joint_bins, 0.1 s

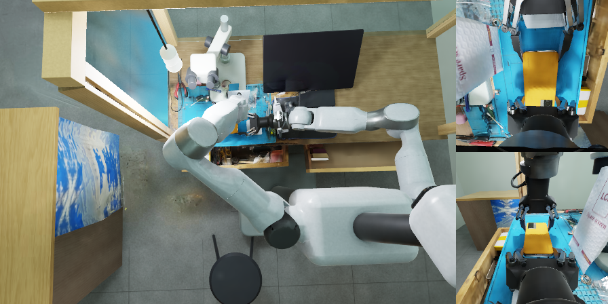R joints 5 77 -79 80 65 2 -11, 381 314 19, 0 91 -42, 100 -1 -2, 73. L joints 119 46 -45 -105 -34 36 38, 381 411 15, -1 29 -96, -100 0 1, 75. Camera 144 357 1164, 10 0 -100, -3 -100 0

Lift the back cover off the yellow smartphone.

128 128 128 127 128 128 126 186 128 128 128 128 128 128 128 203
